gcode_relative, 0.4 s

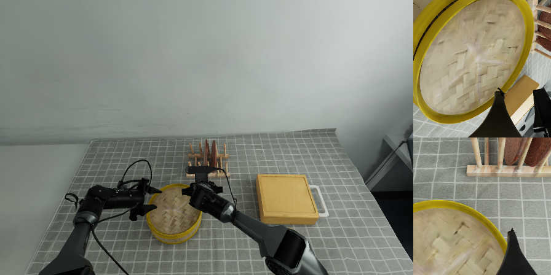R 417 62 150, 62 2 -78, 4 -100 1, 35. L 360 232 177, 39 -58 -71, 69 -33 65, 51. Camera -41 29 890, 70 1 -71, -1 -100 -3

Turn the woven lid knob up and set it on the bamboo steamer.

T1 G91 G1 X-21.5 Y3.6 Z-7.8 A-0.8 B3.4 C-1.1 S41.8
T2 G91 G1 X0.0 Y0.0 Z0.0 A0.0 B0.0 C0.0 S50.3
